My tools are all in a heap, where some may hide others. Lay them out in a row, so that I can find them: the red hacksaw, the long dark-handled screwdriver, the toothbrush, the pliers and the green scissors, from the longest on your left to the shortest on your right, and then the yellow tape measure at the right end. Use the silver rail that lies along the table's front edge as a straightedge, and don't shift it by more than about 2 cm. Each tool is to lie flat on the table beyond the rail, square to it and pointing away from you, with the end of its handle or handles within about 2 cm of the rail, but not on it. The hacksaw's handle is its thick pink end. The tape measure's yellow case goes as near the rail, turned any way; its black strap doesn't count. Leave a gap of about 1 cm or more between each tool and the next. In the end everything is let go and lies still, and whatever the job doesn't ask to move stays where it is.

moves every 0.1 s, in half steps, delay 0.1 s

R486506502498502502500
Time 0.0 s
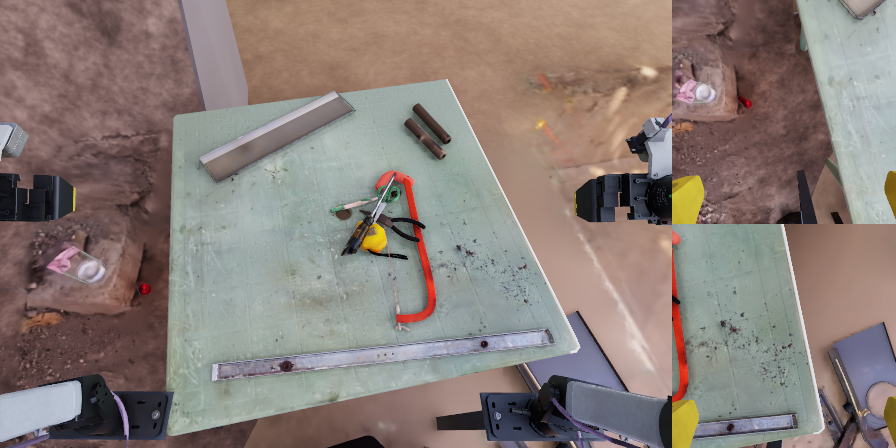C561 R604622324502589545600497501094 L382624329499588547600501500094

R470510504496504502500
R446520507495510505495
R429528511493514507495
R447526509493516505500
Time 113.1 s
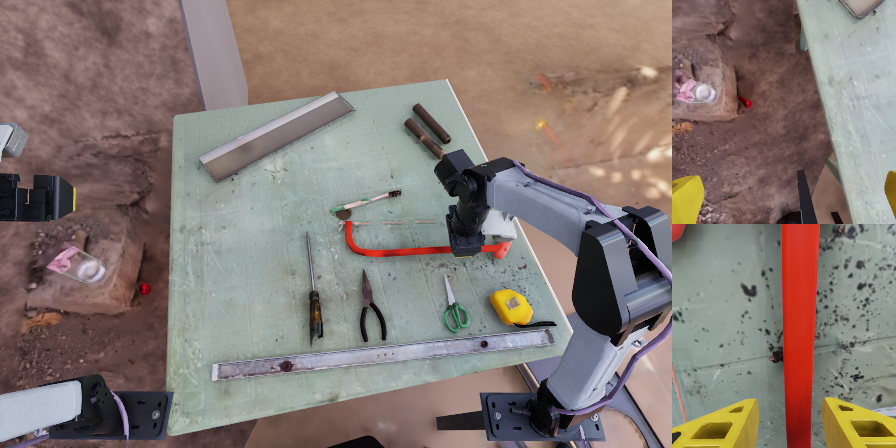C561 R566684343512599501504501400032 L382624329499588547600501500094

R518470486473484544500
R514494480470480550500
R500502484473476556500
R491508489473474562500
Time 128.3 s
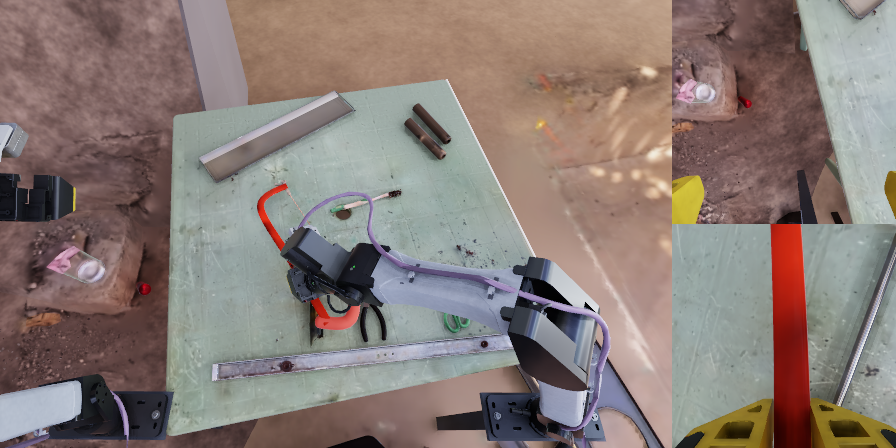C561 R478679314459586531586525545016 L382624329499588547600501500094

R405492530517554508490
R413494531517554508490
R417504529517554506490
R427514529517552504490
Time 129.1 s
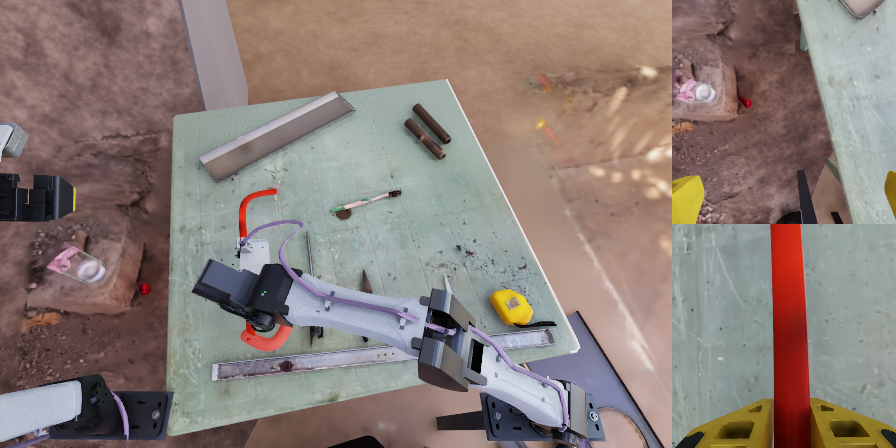C561 R453682310471586543596524516016 L382624329499588547600501500094

R491534541519518506490
R489536542519516506490
R487536540519514508490
R485536540519514508490
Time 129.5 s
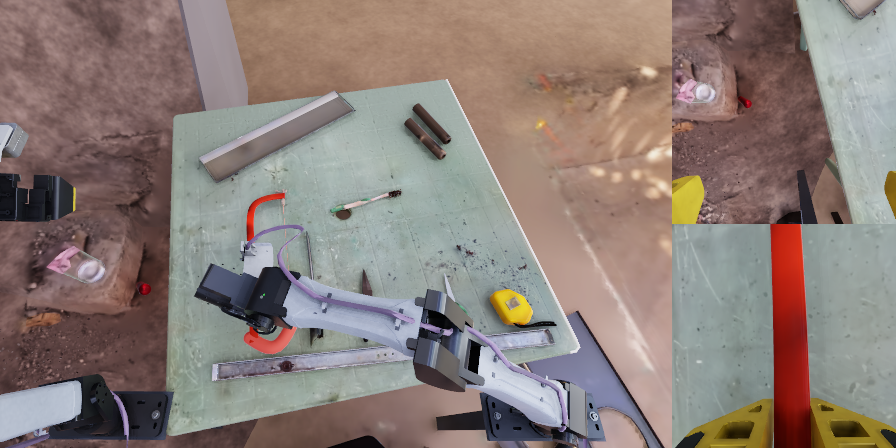C561 R454685311474587543597522513016 L382624329499588547600501500094

R483532540521512509490
R481528541522512511490
R481528541521512509490
R481526539519510510490
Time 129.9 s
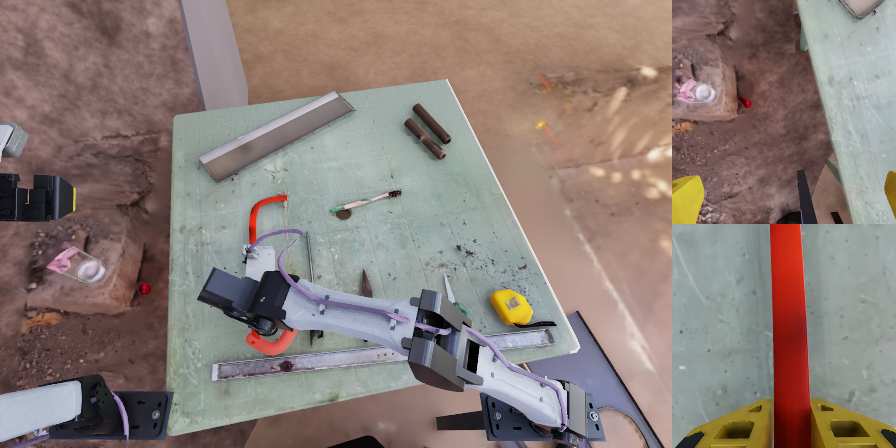C561 R454689311475586544597522512016 L382624329499588547600501500094

R480520537517510510490
R482520536517510510490
R482520534517510510490
R484518534517510510490
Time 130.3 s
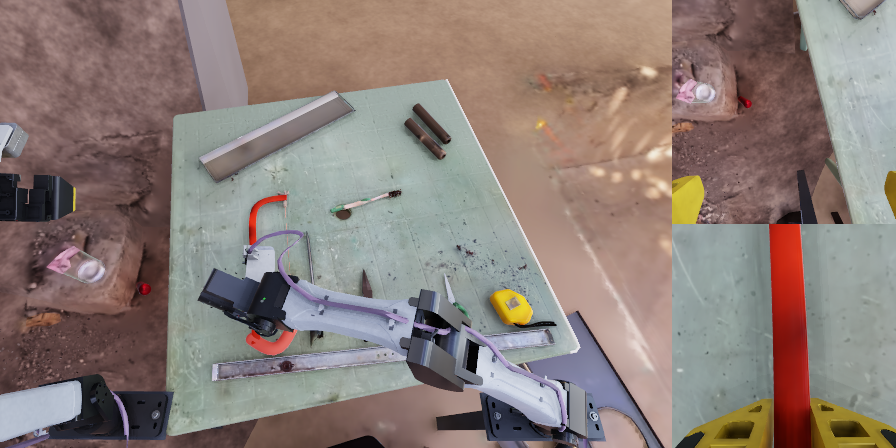C561 R454689311475586544597522512016 L382624329499588547600501500094

R484518534517510508490
R484516534517510508490
R484514534517510508490
R484514534517510508490
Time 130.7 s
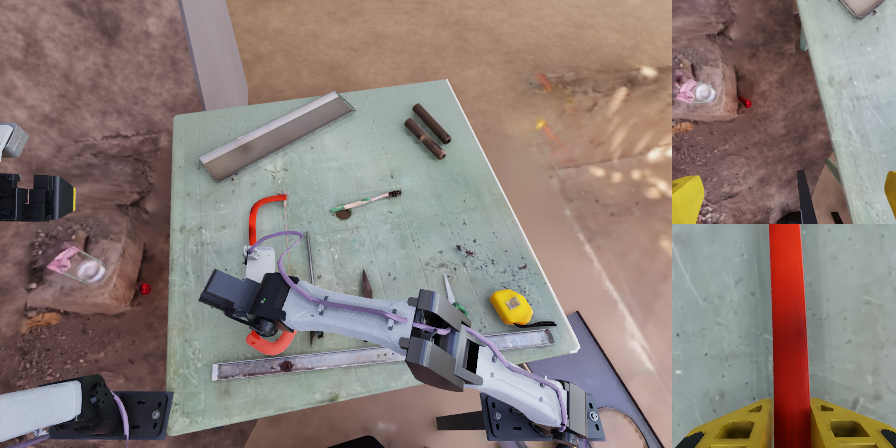C561 R454690311475586545597522512016 L382624329499588547600501500094

R486514534517510508490
R484514534517510508490
R486512532515510508490
R486508530515508508490
R487506528513508508490
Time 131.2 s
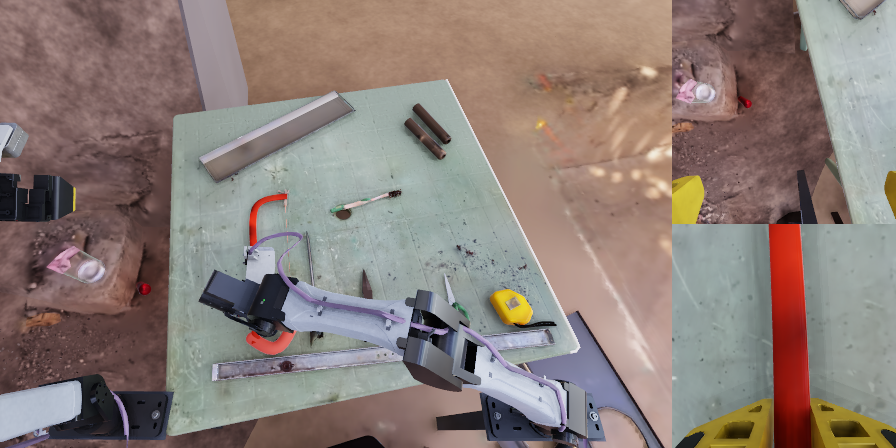C561 R454691312475585546597522511016 L382624329499588547600501500094

R485504528513508508490
R487506528513508508490
R485506528513508508490
R487506528513508508490
R485506528513508508490
R487506528513508508490
R485506528513508508490
R485504528513508508490
R485506528513508508490
R487506528513508508490
R485504528513508508490
R485504528513508508490
R487504526513510508490
R487502524513514508490
R487502524513514508490
R487500522513516508490
R489498522513514506490
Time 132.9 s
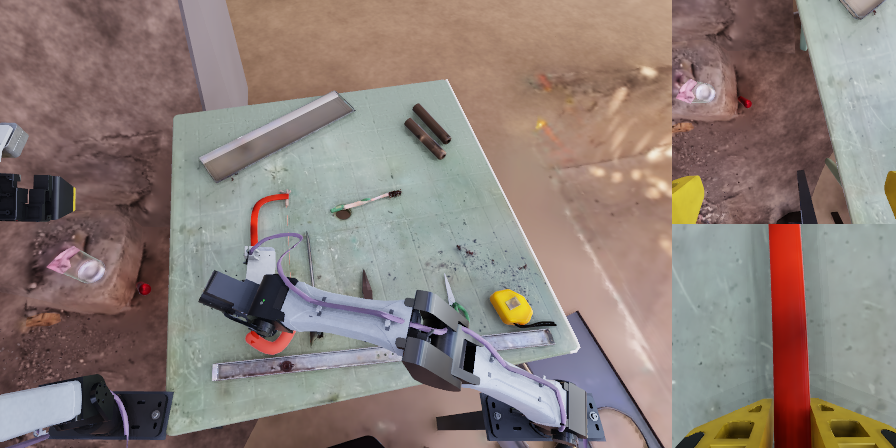C561 R454691313476585547597522510016 L382624329499588547600501500094

R488496520513512506490
R489498522513510506490
R489498522513508506490
R487498522513508506490
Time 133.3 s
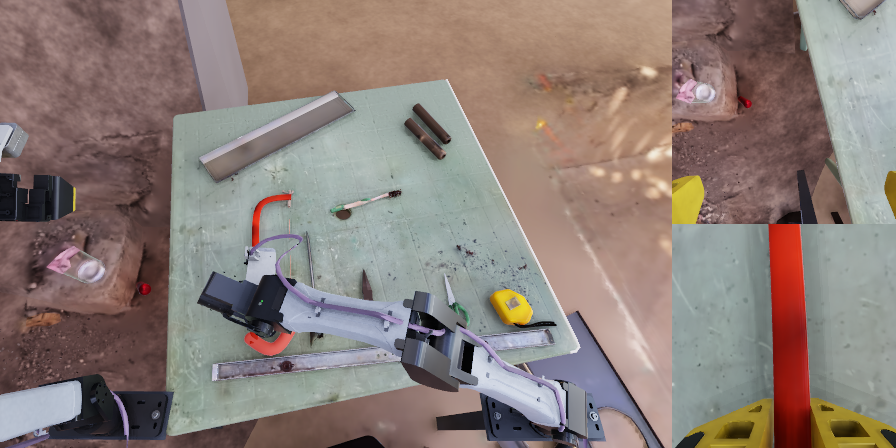C561 R454691312477585547597522508016 L382624329499588547600501500094

R487498522513508506490
R487496522513508506490
R487498522513508506490
R487498522513508508490
R487498522513508508490
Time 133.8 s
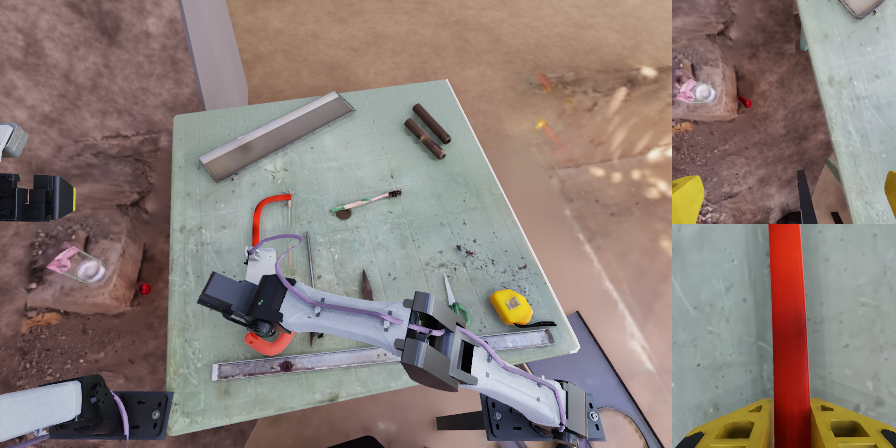C561 R454691312477585547597522507016 L382624329499588547600501500094

R487498522513508508490
R487498522513508508490
R487498522513508508490
R487498522515508508490
R487498522513506506490
R488498518513504504490
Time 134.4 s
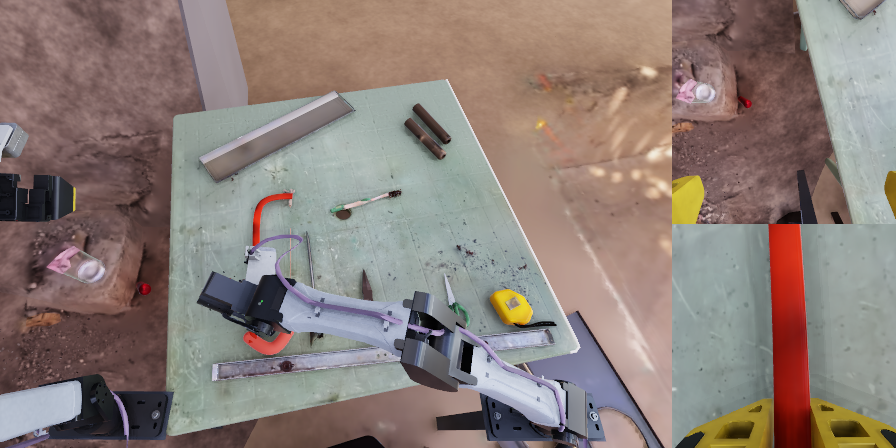C561 R453691313477584549597523506016 L382624329499588547600501500094

R490500513511504505490
R490496513509504505490
R490492513509502505490
R490492513509502505490
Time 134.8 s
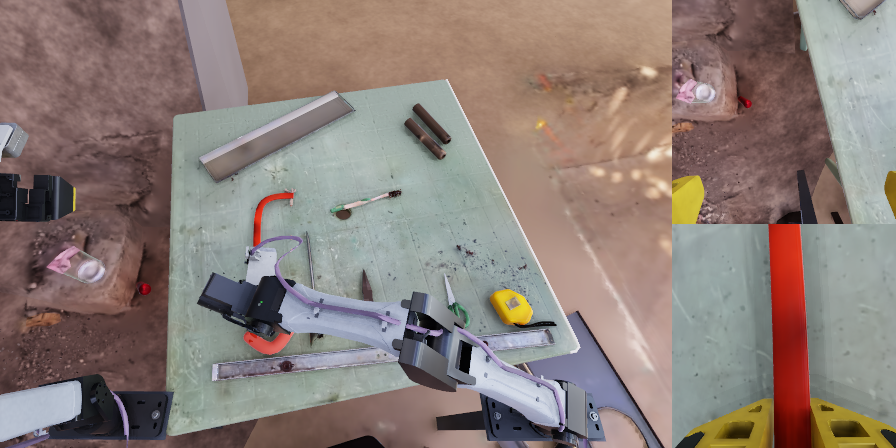C561 R454692314478584549597523506016 L382624329499588547600501500094

R490492513509502505490
R490492513509502505490
R488492514509502505490
R488492514509502505490
R489492511509502505490
R489490511507502505490
R487488512507502507490
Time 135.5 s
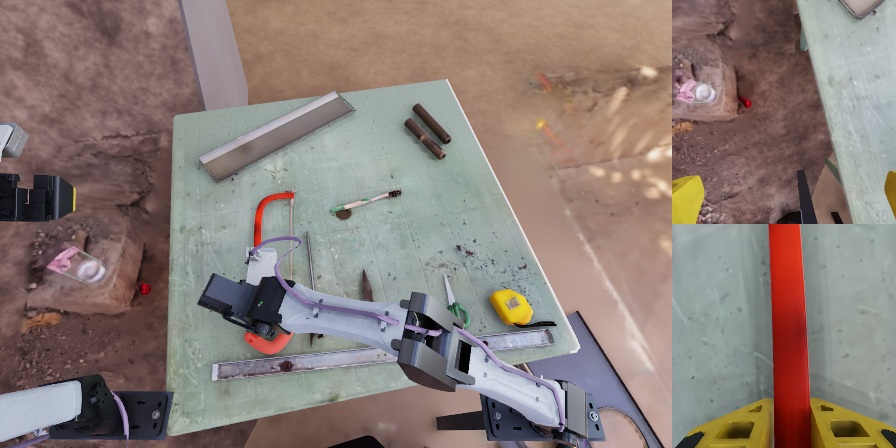C561 R454693314478584550597522505016 L382624329499588547600501500094

R489488509507502505490
R489488509507502505490
R489488509507502505490
R489488509507502505490
R487494512507502505490
R488498516507502505490
R486498514507500505490
R486494514507500507490
R488490514507500507490
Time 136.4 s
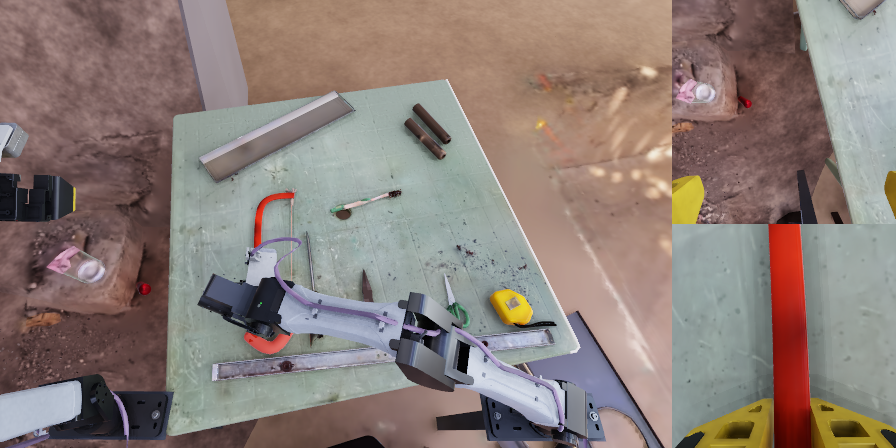C561 R453694314478583551597522505016 L382624329499588547600501500094

R487492512505500505490
R491492511504500503490
R493494511
R493492511504500503490
